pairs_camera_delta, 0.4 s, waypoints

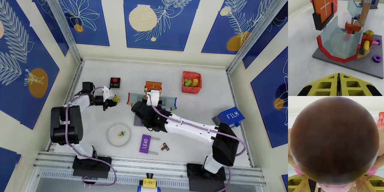R 44 19 858, 9 -53 85, 99 11 -4, 45. L -148 26 934, 90 0 43, 24 83 -50, 0. Camera 946, 2 -52 -85

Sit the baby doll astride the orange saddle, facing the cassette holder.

R: position x=-2 y=+14 z=+24 rotation rx=-0.3 ry=-0.1 rz=-0.2 grip=-15 | L: position x=+0 y=+1 z=+0 rotation rx=-0.4 ry=+0.3 rz=-0.2
